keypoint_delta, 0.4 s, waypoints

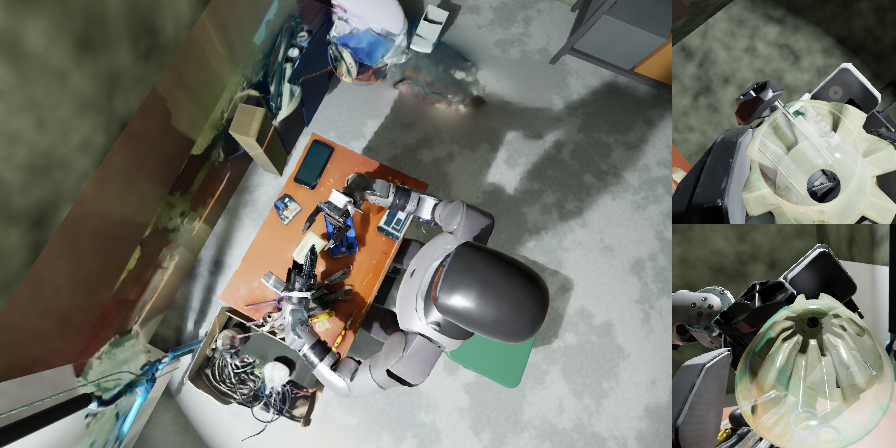R -45 765 127, -59 -17 -79, -81 9 58, 63. L -65 765 108, 20 -30 93, 51 -78 -36, 45. Camera 933, 0 98 21, 100 0 0

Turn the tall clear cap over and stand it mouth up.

R502502499489502506505501496 L500501500496507503506491496
